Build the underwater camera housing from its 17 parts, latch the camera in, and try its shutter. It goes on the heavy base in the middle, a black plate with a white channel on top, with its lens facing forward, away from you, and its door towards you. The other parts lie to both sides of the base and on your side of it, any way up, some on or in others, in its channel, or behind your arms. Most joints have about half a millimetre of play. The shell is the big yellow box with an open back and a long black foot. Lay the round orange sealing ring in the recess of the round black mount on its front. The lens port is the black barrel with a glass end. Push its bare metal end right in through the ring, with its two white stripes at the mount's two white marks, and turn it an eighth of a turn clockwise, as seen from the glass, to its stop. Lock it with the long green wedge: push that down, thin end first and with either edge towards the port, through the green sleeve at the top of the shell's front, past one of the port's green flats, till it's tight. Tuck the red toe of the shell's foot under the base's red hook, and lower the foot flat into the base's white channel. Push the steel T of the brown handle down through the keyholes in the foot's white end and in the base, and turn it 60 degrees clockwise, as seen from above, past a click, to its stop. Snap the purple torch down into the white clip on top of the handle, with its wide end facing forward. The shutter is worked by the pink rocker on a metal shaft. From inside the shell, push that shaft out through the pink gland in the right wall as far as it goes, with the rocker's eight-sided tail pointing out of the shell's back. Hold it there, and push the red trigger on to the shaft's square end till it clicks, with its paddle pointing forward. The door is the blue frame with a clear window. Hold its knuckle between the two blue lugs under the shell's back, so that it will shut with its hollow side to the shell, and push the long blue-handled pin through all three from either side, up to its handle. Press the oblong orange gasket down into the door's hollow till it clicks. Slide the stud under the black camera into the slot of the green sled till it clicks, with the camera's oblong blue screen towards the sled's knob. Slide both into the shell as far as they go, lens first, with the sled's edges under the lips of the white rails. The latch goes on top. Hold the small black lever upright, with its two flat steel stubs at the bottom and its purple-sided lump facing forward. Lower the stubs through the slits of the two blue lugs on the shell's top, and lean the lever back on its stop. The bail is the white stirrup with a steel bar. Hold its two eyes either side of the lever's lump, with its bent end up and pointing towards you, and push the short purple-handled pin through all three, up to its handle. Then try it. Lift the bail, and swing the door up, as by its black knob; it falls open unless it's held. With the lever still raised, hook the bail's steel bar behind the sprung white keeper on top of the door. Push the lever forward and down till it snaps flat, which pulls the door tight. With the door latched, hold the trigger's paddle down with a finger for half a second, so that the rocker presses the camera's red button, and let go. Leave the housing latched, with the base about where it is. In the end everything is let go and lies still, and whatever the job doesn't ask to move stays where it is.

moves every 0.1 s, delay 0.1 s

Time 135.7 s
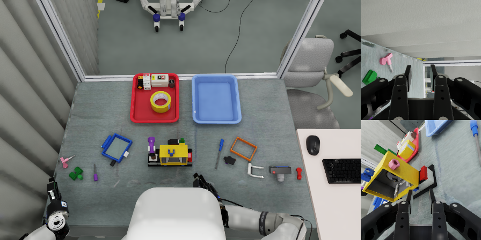C560 R524803350466533588569572499030e593747283 L370783339458525587499596472031e372724249

R558508493497499492500
R558506494497499491500
R558505495497499491500
R557505494497499491500
